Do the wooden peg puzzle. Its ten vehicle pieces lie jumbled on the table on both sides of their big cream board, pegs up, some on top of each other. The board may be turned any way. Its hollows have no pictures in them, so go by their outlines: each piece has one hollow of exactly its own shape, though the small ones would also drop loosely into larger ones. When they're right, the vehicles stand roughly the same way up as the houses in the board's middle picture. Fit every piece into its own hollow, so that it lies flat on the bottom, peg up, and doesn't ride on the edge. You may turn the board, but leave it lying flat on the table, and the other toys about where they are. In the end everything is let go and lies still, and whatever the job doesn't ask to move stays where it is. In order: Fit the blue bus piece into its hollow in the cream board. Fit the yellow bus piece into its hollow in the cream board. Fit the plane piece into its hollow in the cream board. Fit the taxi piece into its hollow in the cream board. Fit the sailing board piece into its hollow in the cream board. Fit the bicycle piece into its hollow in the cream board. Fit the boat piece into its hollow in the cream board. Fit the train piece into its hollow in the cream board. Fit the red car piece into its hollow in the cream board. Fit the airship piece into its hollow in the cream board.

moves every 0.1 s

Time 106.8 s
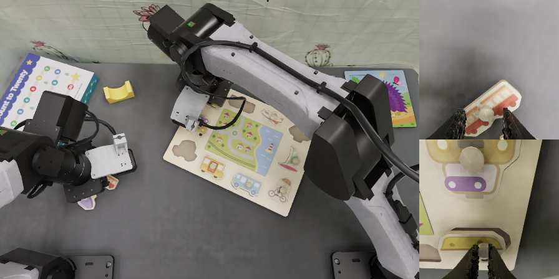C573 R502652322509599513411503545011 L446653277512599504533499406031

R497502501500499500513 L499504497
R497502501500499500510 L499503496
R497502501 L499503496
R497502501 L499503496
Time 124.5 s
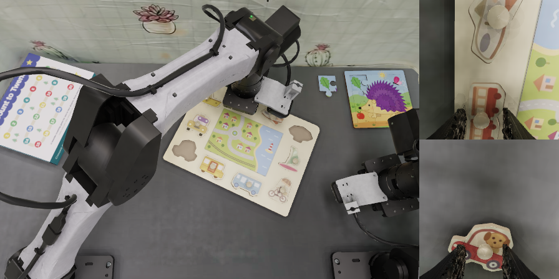C573 R582654269501600501476500597032 L521653319509600503470506405031

L498499499496467499500
L498499499497479499500
L499499500498489500481
L499499500499494500481
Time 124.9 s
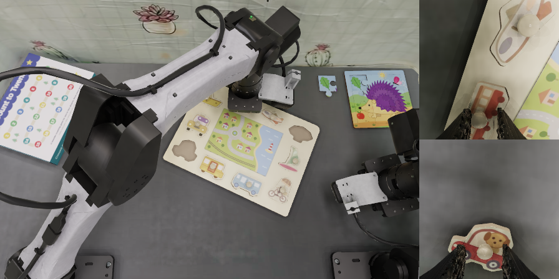C573 R582654269501600501476500597032 L521653318509600503491504400018

L499498500499497500489
L499498500
L499498500
L499498499
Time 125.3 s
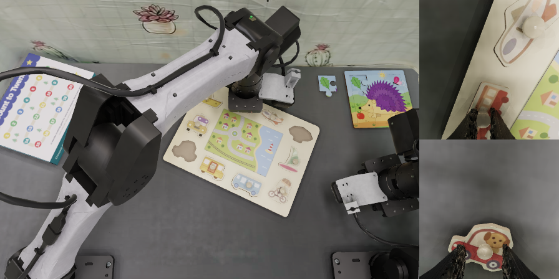C573 R582654269501600501476500597032 L521653319509600503493503400012

L499498500
L499498500
L499498500499500500509
L499500500500500500509
L499501500500500500506
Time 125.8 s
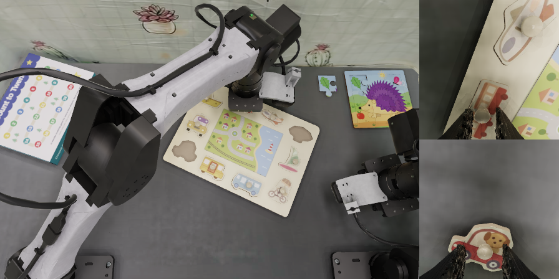C573 R582654269501600501476500597032 L521652318509600503493503400021

hold
hold
hold
hold
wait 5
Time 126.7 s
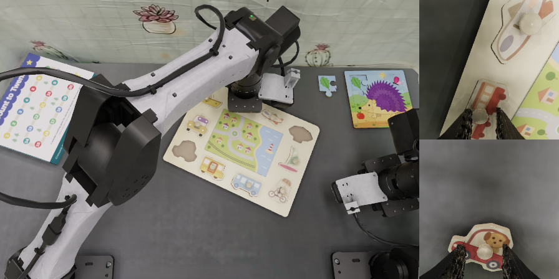C573 R582654269501600501476500597032 L520653318508600502493503400021

hold
L502499501
L502499501
R501500500500501500468 L501492501500500499510
R501500500500500500468 L501485501500500499510
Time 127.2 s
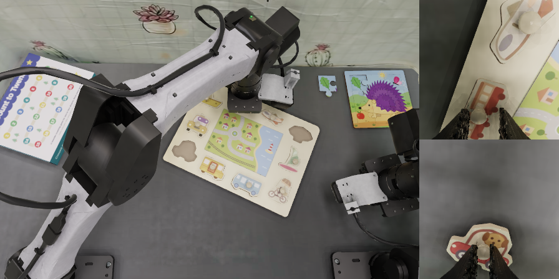C573 R582654269501600501476500597011 L520653318508600502493502400028

R500500500500500500488 L502477501500501499506
R500500500500500500492 L502469501
R500500500500501500492 L494470494500495500500
R500500500500501500492 L483476486498490503500
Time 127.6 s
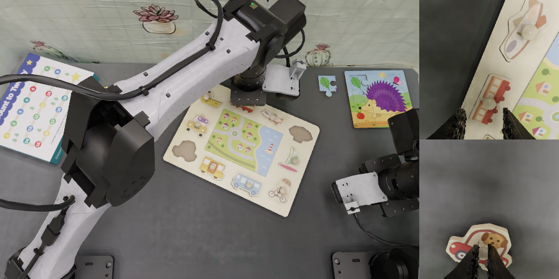C573 R582654269501600501476500597009 L522647320511599505494505400031

L474484479497483505500
R500500500 L470489478498477505500
L469494480499473506500
L472496485502470505500
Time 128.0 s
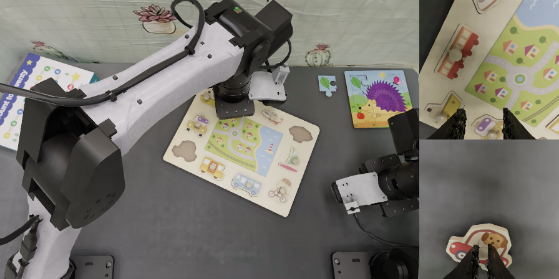C573 R582654269501600501476500597009 L511642310504600500515500401031

L476497489504469504500
L476497489505469503500
R499493500 L476496489506469503500
R498487500 L476496489507469503500
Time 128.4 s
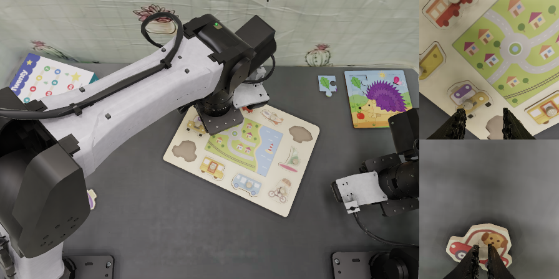C573 R582654270501600501477499597009 L502641303500600502542502409031

R489480502 L477496489507469503500
R480476501 L477497489507469503500
R470479501498505501491 L477498489507469504500
R466484501497512501491 L477498488508470504500
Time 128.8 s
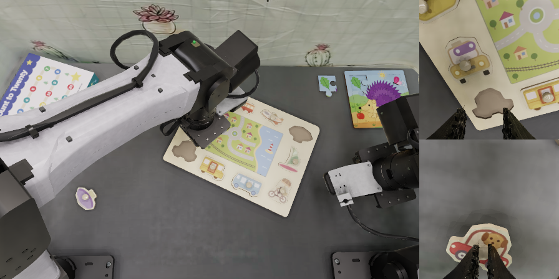C573 R574646274500600504475496597009 L494640298496600505567506426031

R464491501495520500491 L476498488508470504500
R463494502495527500491 L475498487509470504500
R462495504496531500492 L475498488509469503500
R462496505498533500492 L474499488509469503500
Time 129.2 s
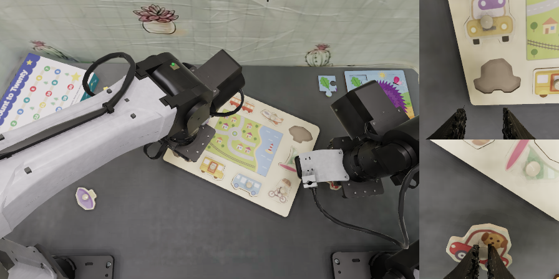C573 R562644276500600502491498600009 L487640292492599507583511445031

R462497506498534500492 L474499488510469503500
R462498507498534500492 L474499488510470504500
R462498508498534501492 L474499488510470504500
R461499508499533501492 L473499488510470504500
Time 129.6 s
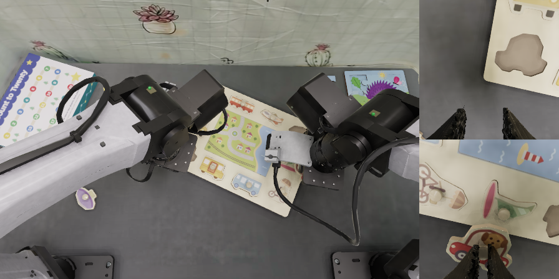C573 R549643280500600501519499598009 L479639286488599510595514472031

R461499508499533501492 L472499488511470504500
R459500508498532501492 L472499487511470504500
R459500509498532500492 L471499487511470504500
R460501508498532500492 L470499487511470504500
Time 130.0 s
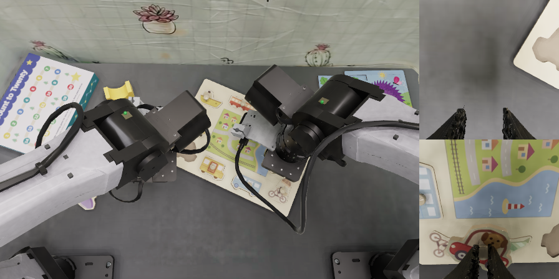C573 R533643285499600502550499587009 L470639279484598513599516505031

R461501506498532500492 L469499487511470504500
R463502505497531500492 L468499486511471505500
R463502505497531499491 L467499485511471505500
R463503505497531499492 L465500483511471506500
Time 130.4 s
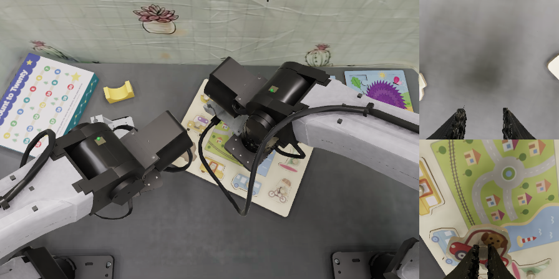C573 R518642289498600502572500569009 L463639274482597517593512534031

R462504504496531499491 L463500483511471507500
R463505503496531499491 L461500482511471507500
R464506503496531499492 L460500482511471507500
R464507502496530498491 L459500482511471508500
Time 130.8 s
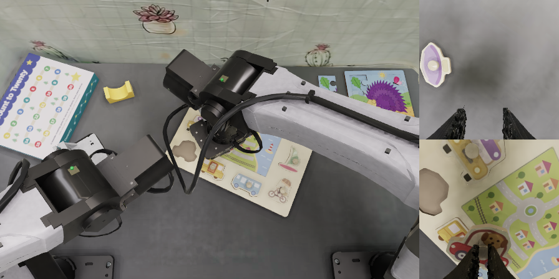C573 R504643293497600503589501546009 L455640269478595521580506559031

R466509501495529498492 L461502484510472508500
R471510499495527498492 L463503486510474508500
R482511496495522497492 L468502490508479508500
R487512494495521497491 L473502493507484508500
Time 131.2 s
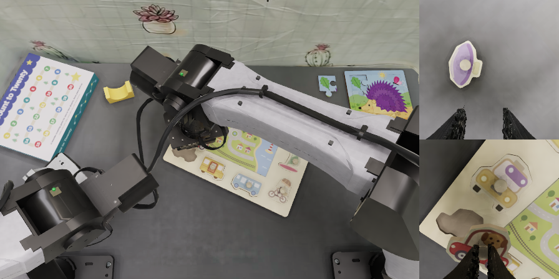C573 R494644296497600503597502525009 L448642265474594522565500576031

R489512493495519497491 L477502496505488508500
R490513493496518498491 L478503497504490509500
R493512493496514498491 L481501499504493508500
R496513492496511498491 L484500501503495508500
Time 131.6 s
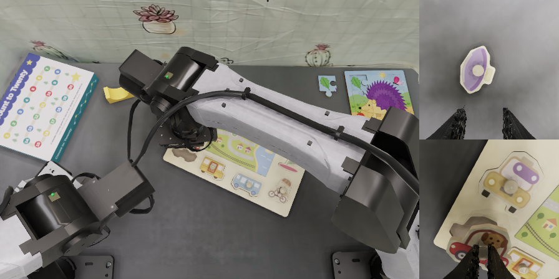C573 R490646296497600502600503507009 L445643264471593522556498583031

R496513493496509498491 L486500502503497508500
R497515493496508498491 L487500503502499508500
R496515493497508498491 L487501503502499508500
R497514492497505498491 L488500503502499507500
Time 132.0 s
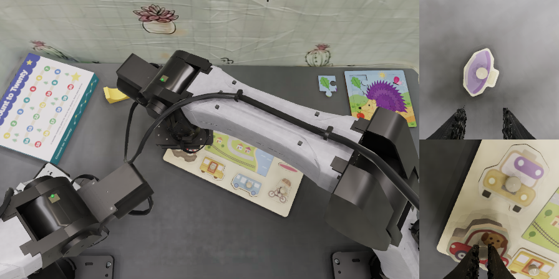C573 R489648295498600501600502500009 L444644263470593522555498583031

R497513493498503499491 L489499504502499507500
R498511494 L489498504502499507500
R499511495 L490498504502499507500
R499511496 L490498504502500507500
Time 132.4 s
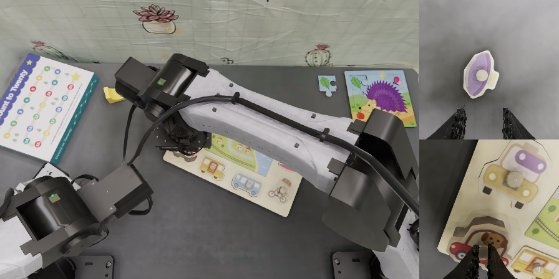C573 R489648294499600501600501497009 L444644263469592523555498583031

R499511496 L491499503501500506500
R499511496 L492499501500500505500
R499511496 L494499500500500504500
R499511496 L496500499
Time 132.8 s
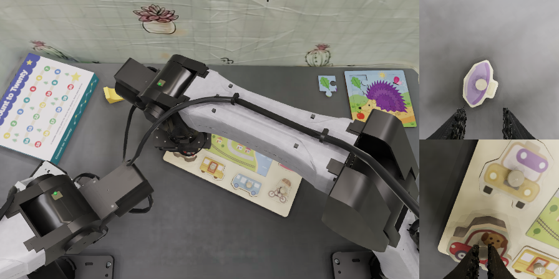C573 R488649294499600501600501497009 L442644265465590525555498583031

R500509497 L498500498
R500506498 L498500497
R500503500 L499500497
L499500497
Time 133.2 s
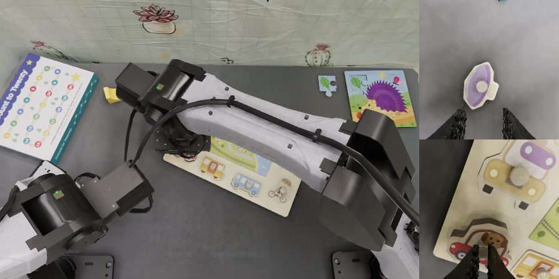C573 R488651293499600499600501497009 L442644265464590525555499584031

L499500497
L499500498
hold
hold
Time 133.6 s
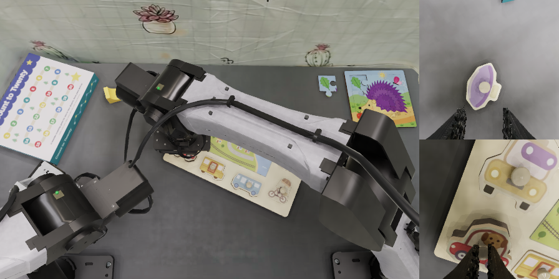C573 R488651293499600499600501497009 L441644264463590524555500584031

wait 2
R500500500500502500491 L499504501499498498500
R499500500500503500491 L498509503499496496500
R499500500500503500491 L498512504499492494500
L502514507499491491500
L506514510500490490500
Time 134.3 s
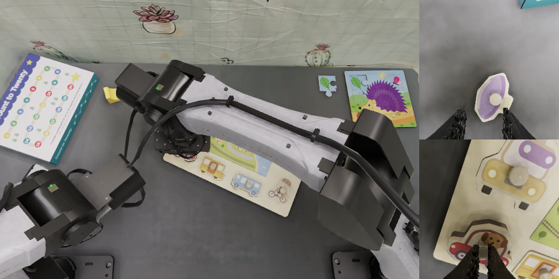C573 R488652293499600499600501495009 L438646264462591518546502589031

R499498501 L506515511500490490500
R500502500499500500491 L506514510501493491500
R501505500499500499491 L507512509501495492500
R501507499 L508511509502498493500
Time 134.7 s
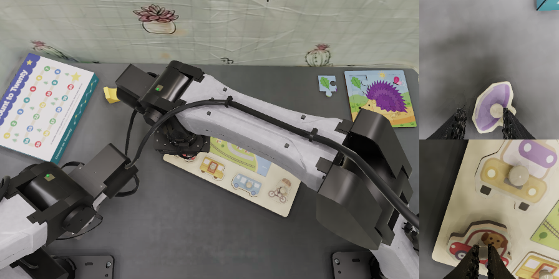C573 R488653293500600499600500494009 L436650264463592514538501593031

R501507500499500498491 L508509509502499494500
R501504500 L507509509502500494500
R500503500 L506509509501500495500
R500501500499500499514 L506508508501500495500
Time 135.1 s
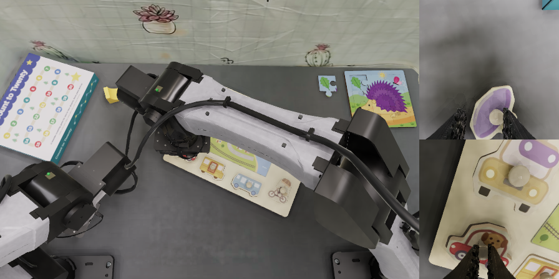C573 R489653293500600498600500494009 L436652265464592513536501593031

R500500500499500499513 L506507507501501495500
R500499500500500499511 L507505507502501495500
R501498500 L507504507502501495500
R501498500 L508503508502501495500
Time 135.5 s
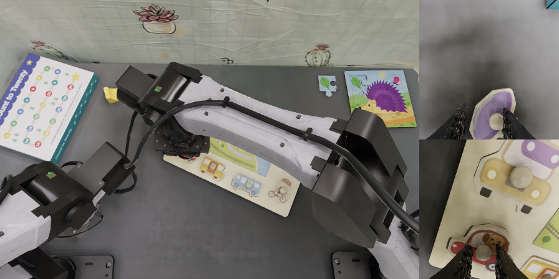C573 R488654293500600498600500494021 L435653264464592512536502593031

R501498500 L508502508502501495500
R501498500 L508502508502501495500
R501498500 L508502508502501495500
R501498500 L507502507502501496500
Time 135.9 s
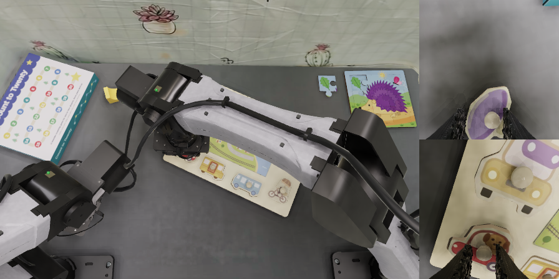C573 R488654293500600498600500494021 L436653265466593513536500593031

R502498500 L505501505501501497500
R502498499 L503501503
R502498499
R502498500
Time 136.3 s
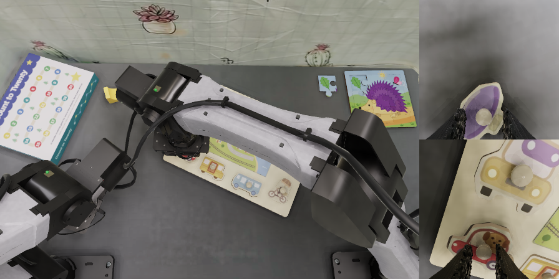C573 R488654293501600498600499494021 L437654266468594514537499593031

R502499500
hold
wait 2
R500499503500500501510
R499500505501500502510
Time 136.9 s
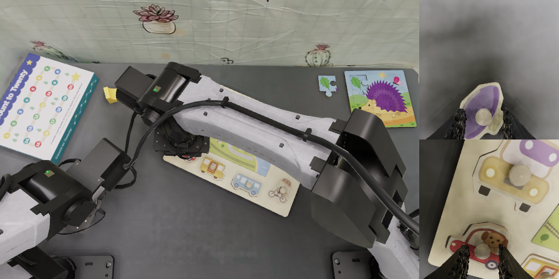C573 R489654293501600498600499494028 L437654266468594514537499593031

R499500505501519501506
R499500505501539501500
R499500505501535501500
R499500505501525502500
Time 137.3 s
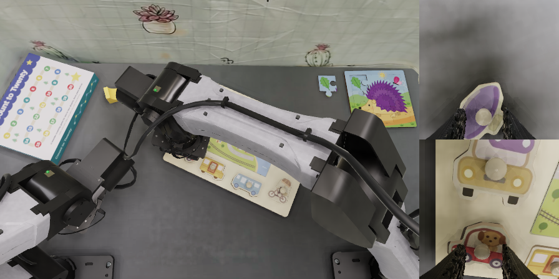C573 R489654293501600498596498472031 L437654266468594514537499593031

R498500505501513502500
R498500504501507502500
R498500504501504502480
R499500505501503502480
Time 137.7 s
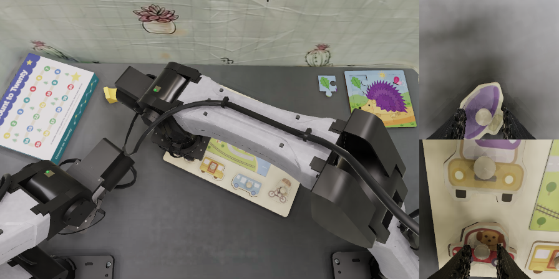C573 R489654293501600498593498462018 L437654266468594514537499593031

R498500504501501502489
R498500503
R498500503
hold
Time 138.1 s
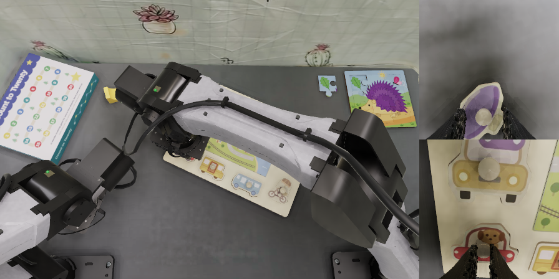C573 R488654293500600499592499462012 L437654266468594514537499593031

hold
hold
R500499501500500500510
R500498500500500500510
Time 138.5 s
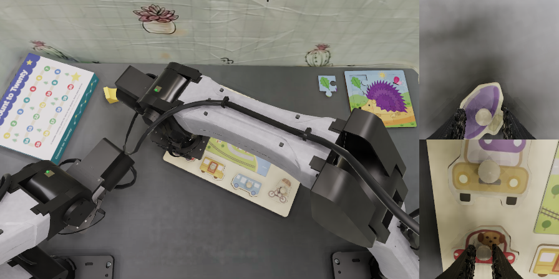C573 R488654294500600499592500462019 L437654266468594514537499593031

R500498500500500500505
hold
hold
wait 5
R500492500500500500510 L500499500500500501468
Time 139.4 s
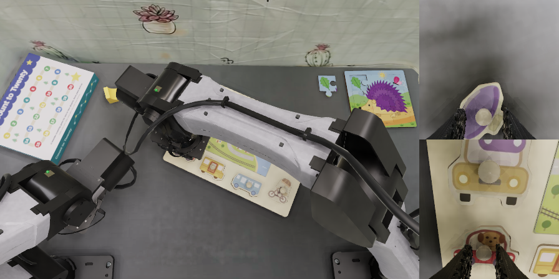C573 R488654294500600499592500461023 L437654266468594514537499593021

R500486500500500500510 L500499500500500501468
R500477500500500500506 L500499500500500501488
R502472498 L500499500501500500491
R515472496499500499540 L500491500501500500491
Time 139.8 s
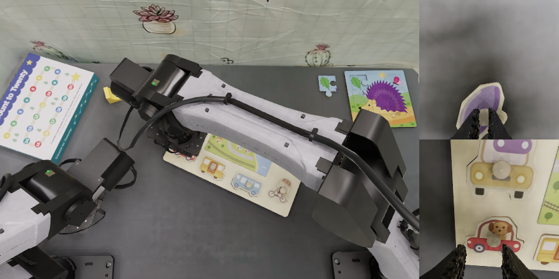C573 R486649295498600500592502462041 L437654266468594513537499593010

R528474494498500498540 L500484500500500500491
R541477492498500498540 L500475501
R547478492499499498524 L500470501
R547483492499498499513 L499478498493522504491
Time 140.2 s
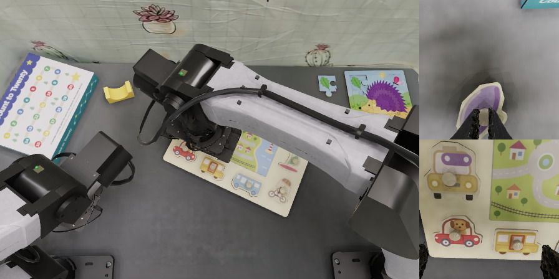C573 R499644293501600498591498459092 L438647268469594515538498592010

R542487494 L498488496484544508491
R539490497501497502500 L504495497484545507491
R537491498502497503500 L512496503487537503491
R537491498503497503500 L526496508490531499491
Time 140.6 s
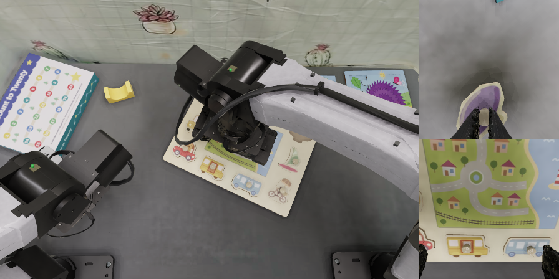C573 R512642291503600496591496459093 L438646267468594513564512576010

R537491498503497504500 L536496511490530497491
R537491498503496503500 L545497512490530495491
R537492499503496503500 L549498514491529493491
R537493499502496503500 L551499514492528492491
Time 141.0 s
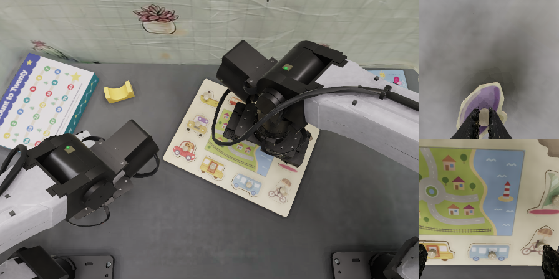C573 R528639290502600497591497459093 L449644271472595511584519551010

R538494498502496502500 L553499515493528491491
R539494498502496502500 L555499517494528490491
R539495497502496502500 L557499518494529489491
R539495496502496502500 L558499517495529489491
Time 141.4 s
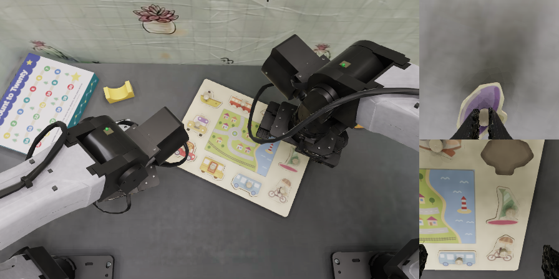C573 R542637290501600497591498458093 L462644275478597509594519527010

R539496496502495501500 L558499517495529489491
R539496496502495501500 L559499516496530489491
R540496495501495501500 L559499516496530489491
R542497494501495500500 L559499515497530489491
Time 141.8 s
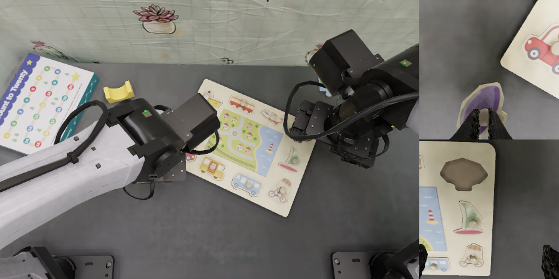C573 R555635290499600499590500457093 L476643280486599508599514501010

R542497493500494500500 L559499515497530489491
R542497491499494499500 L559499515497531488491
R542497489499494499500 L560499515498531488491
R542498486498494499500 L560499515498531488491
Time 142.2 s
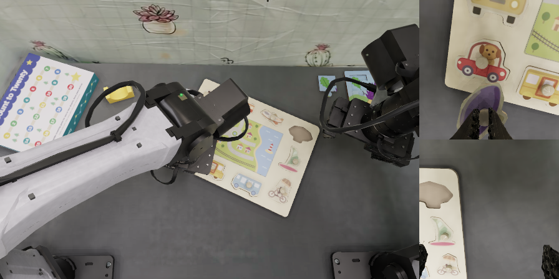C573 R567634291498600502590502456093 L488643284492599507597509478010

R542498485497493499500 L561499514499531488491
R537499486497493499500 L561499514500531488491
R531499486497493499500 L561499513500532488491
R524500486497493499500 L562499513500532488491
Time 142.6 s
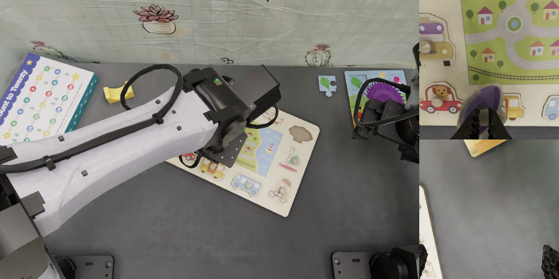C573 R580633290499600502590502456093 L502643290500600507588503453010

R519500487497493499500 L562499512501532488491
R513501488497494499500 L561499511501532488491
R509501488497495499500 L560500509501532488491
R505501488497496500500 L560500509502532488491
